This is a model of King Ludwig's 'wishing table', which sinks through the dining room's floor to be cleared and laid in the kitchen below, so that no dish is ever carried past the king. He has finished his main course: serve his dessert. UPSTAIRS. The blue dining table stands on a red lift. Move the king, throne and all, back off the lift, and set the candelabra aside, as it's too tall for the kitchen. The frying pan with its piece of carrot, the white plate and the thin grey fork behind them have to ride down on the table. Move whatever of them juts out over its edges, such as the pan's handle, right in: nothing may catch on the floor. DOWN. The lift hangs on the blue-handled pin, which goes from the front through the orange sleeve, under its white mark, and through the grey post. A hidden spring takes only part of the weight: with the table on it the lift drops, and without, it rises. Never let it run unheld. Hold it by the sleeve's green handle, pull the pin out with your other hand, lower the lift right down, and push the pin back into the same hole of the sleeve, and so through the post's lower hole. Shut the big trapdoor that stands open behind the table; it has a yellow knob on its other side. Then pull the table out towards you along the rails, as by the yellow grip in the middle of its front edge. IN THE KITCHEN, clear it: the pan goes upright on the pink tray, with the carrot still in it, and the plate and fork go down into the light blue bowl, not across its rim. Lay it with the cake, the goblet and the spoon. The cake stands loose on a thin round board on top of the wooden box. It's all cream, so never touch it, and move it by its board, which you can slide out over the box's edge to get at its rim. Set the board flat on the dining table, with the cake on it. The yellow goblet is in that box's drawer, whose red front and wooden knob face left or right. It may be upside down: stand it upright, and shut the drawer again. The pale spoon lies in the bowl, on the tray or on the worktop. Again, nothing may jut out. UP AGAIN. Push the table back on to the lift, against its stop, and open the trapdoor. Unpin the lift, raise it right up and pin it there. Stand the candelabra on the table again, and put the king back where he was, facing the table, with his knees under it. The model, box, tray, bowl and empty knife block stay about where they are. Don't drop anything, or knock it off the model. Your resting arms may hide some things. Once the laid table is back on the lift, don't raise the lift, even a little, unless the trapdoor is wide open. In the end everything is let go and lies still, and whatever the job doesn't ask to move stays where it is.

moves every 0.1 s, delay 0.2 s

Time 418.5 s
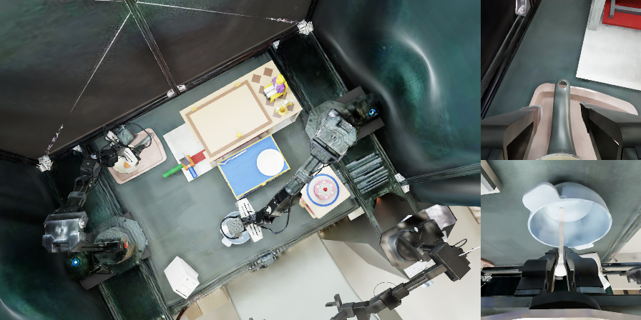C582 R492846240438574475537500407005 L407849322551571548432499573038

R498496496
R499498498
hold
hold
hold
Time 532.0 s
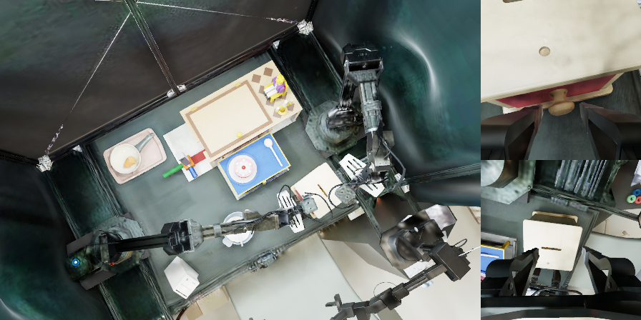C582 R591809279491599490569499427063 L558853260556579525460499592036

hold
hold
hold
L500500500500500500488
L500500500500500500488
L500500500500501500492
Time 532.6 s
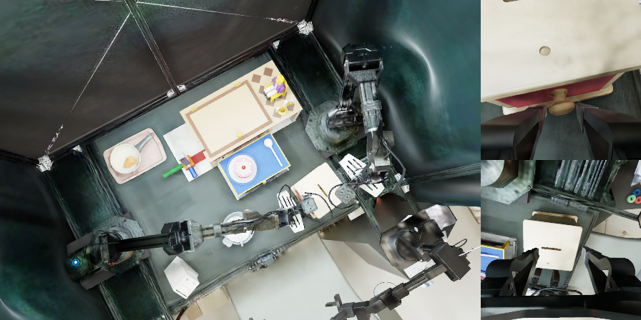C582 R591809279491599490569499427063 L558854260556579525460499592027

L500500500500501500492
L500499500500500500492
L500499501
L500499500
L493499494
L486499491
L477500483
L472499480
L469499478
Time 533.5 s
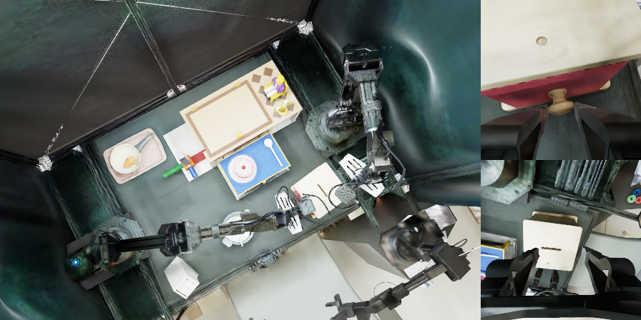C582 R591809279491599490569499427063 L556854258557579525461499592025

L469499479
L478500485
L481499488
L482500488
L482499488
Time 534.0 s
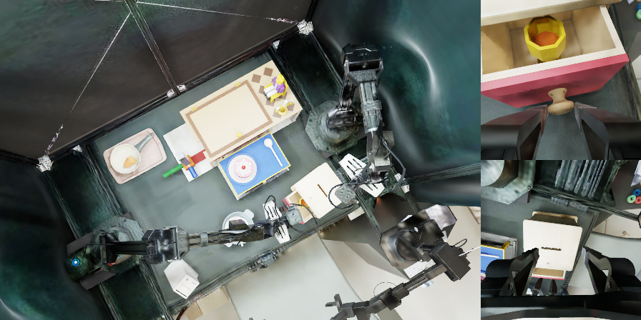C582 R591809279491599490569499427063 L545854250557579525461499592025

L484499489
L489500494
L491499494
L491499495
L490499495
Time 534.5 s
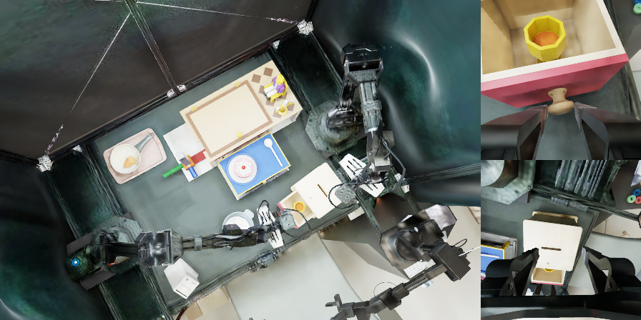C582 R591809279491599490569499427063 L540854246557579525461499592025

L490499495
L491499494
L492498495
L494498497
L495499498
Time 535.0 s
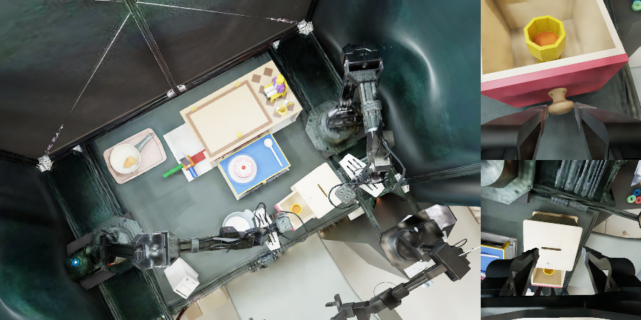C582 R591809279491599490569499427063 L537854244557579525461499592025

L497499498
L497499499
L497499499
L498498499
L498499499
L498499500
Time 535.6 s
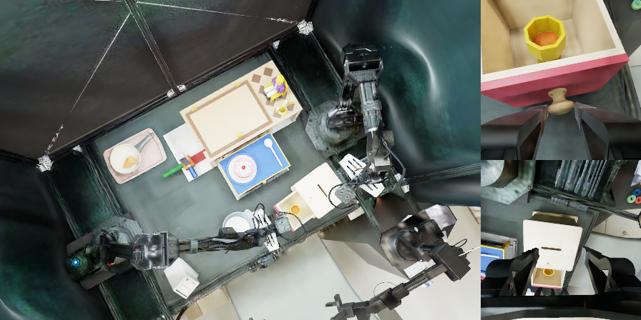C582 R591809279491599490569499427063 L536854244557579525461499592025

hold
hold
hold
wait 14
R495504498501504499490 L500500500500500500517
R489507494501508499490 L501499501500500500517
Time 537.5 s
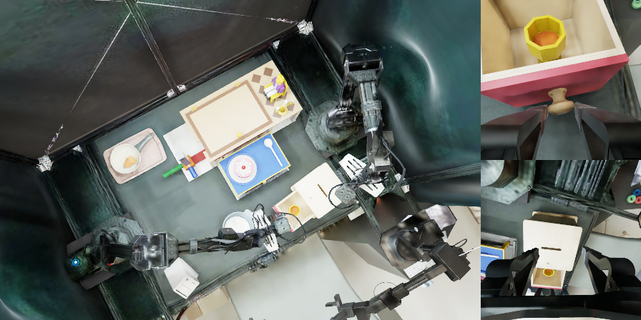C582 R591809279491599490569499427063 L536854243556579525461499592025

R479513488502514498494 L495492496500500500512
R473518485503519498500 L489486488
R471519484503520497500 L479479483
R472517484502518497500 L472478482
R475513483501516498500 L471479481500503501500
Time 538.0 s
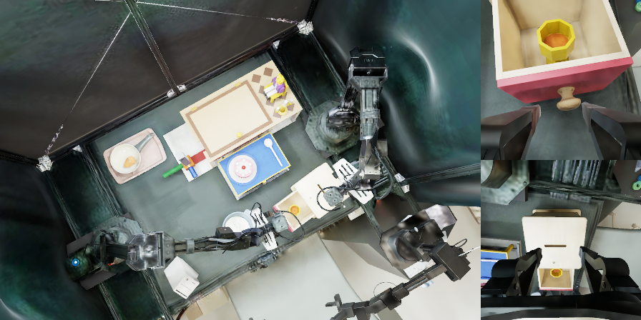C582 R585814275492600495556501417054 L533850245556579526458500591041

R474513482500516498500 L469481484500503501500
R472514481500516498500 L467482486
R471513482499516498500 L467485487
R469514481498516498500 L472489488
R468515479498516498500 L478493488
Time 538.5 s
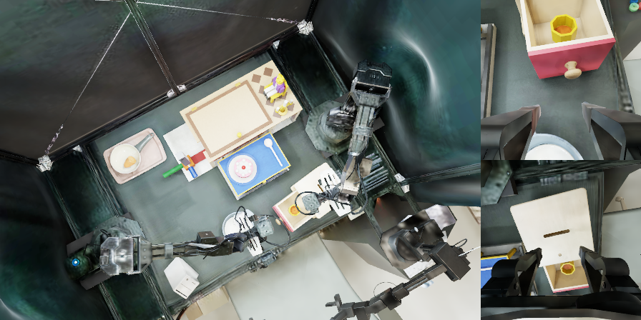C582 R574821268495600500535502406054 L519838241556579526459500591041

R468514479498516498500 L481497488
R470514480498515498500 L489501490
R473513482497513499500 L495506490501502502500
R476511484497511499500 L499509491501502502500
R480508487497509499500 L500509491500503502500
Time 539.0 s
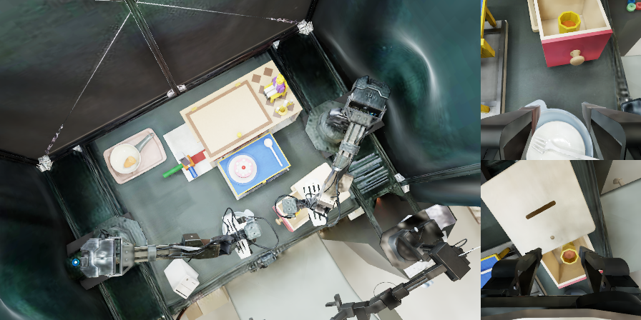C582 R561829260498600501513501401054 L511832240557578526458500591041

R483505489498507499500 L500509492500503502500
R487505492498506500500 L500508492500503502500
R490504493498505500500 L501507493
R492504494499504500500 L501507495
R493503495499503500500 L500507498
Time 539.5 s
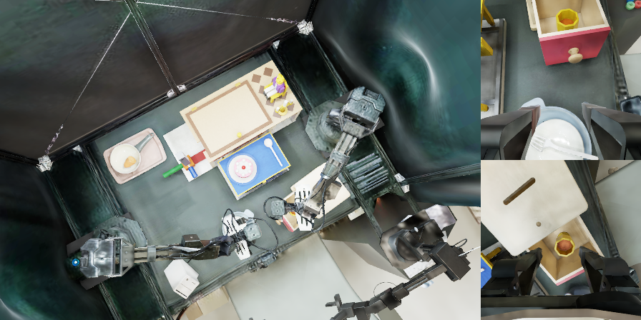C582 R554834256499600500502500400054 L511833239557578525459500591041

R494502495499503500500 L500504499
R493502495498503500500 L500502499
R493502496498504500500
R494499497498503500500
R496497497
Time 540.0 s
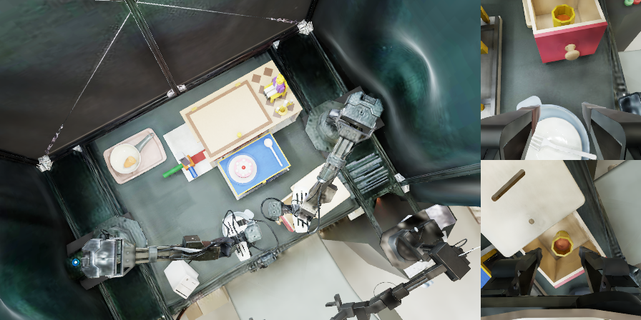C582 R552837255500600500499500400054 L511834238556579524460500592041

R497496497
R498496498
R498495498
R497495498
R498495499
R498496499
R499497499
R500497499
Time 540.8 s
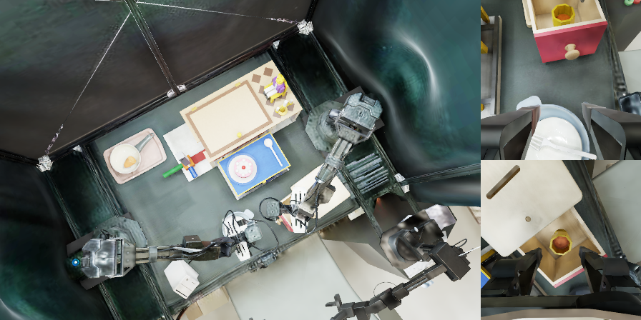C582 R551838254501600500497500400054 L511834238556579524461500592041

R500497499
R500498500
hold
hold
hold
hold
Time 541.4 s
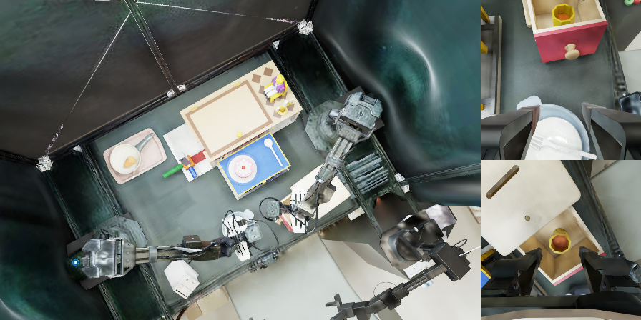C582 R551837254500600499497499400054 L511834238556579524461500592041

R500508501
R500516500
R501526502
R502532504503500499500
R502527504503500499500
R502524505503500499500
R502522505503500499500
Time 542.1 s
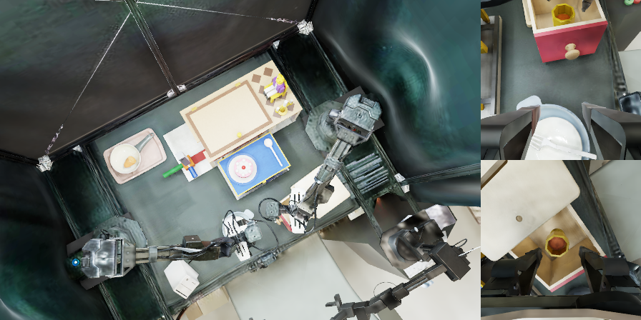C582 R550842253499600496496496400054 L511834238556579524461500592041

R503518505503500499500
R503517506503499498500
R503516505503499498500
R503514505503499499490
R503511505503500499490
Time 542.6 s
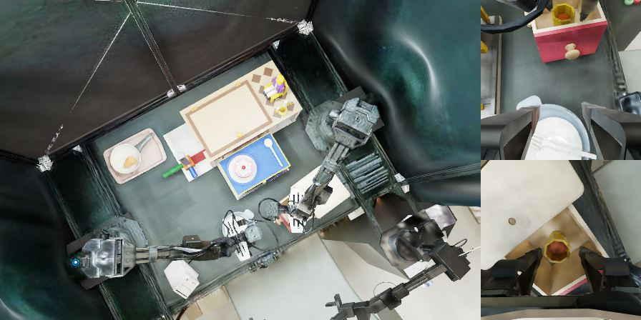C582 R550847253499600497496497400054 L511834238556579524461500592041

R503509505503499499494
R503509505503499498500
R503509505503499499500
R503508505503500499500
R503506504502500499488
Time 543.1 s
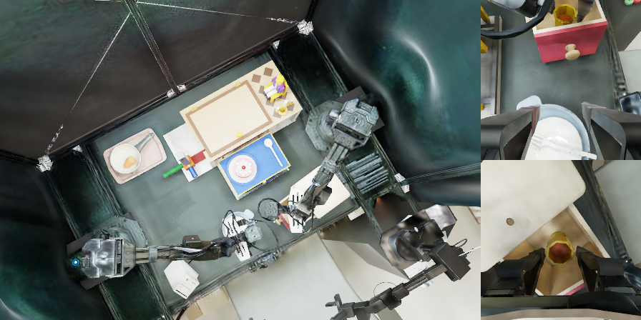C582 R550848253499600497496497400044 L511834238556579524461500592041

R502504502501500499488
R501503502501500499492
R502503502501500499492
R502502501501500500492
R501498501
R501495501
R501492501
R500488500
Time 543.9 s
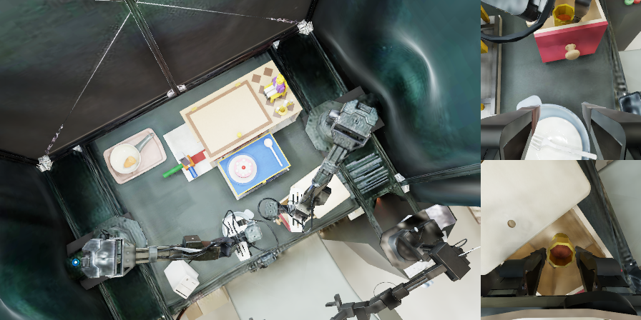C582 R551849254500600499496499400040 L511834238556579524461499592041

R499489499
R497489496
R496489494497500501490
R497489493496500501490
R496489493496500502490
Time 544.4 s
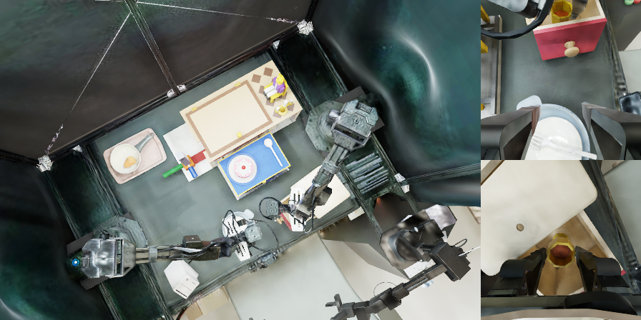C582 R552849256502600503497503400040 L511834238556579524461499592041

R496490494496500502490
R496492495
R497495497
R499498498
hold
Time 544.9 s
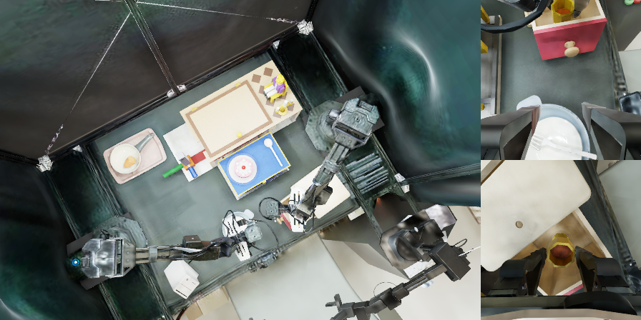C582 R551847255501600500497500400040 L511834238556579524461499592041

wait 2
R500488500
R500477500
R500459501
R501447501
R493451515
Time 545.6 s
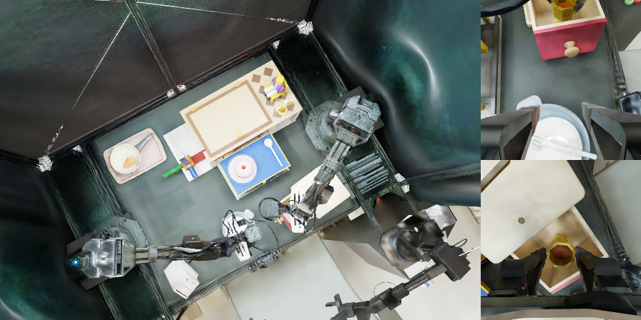C582 R551841254500600499497499400040 L511834238556579524461499592041

R485461530
R478480539
R478492539
R481502539
R489506529502501498490
